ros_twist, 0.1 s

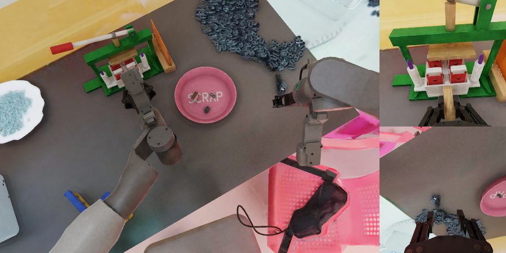R 389 -332 132, 27 -8 -96, 25 97 -1, 39. L 607 12 53, 90 13 -41, 14 -99 -1, 15. Camera 168 -52 855, 32 -5 -95, -32 -95 -6

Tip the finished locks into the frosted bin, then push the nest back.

right_twist: {linear: {x: 0.000, y: 0.000, z: 0.000}, angular: {x: 0.00, y: 0.00, z: 0.00}}
right_gripper: {position: 0.040}
left_twist: {linear: {x: -0.131, y: 0.040, z: 0.021}, angular: {x: 0.06, y: -0.04, z: 0.09}}
left_gripper: {position: 0.000}
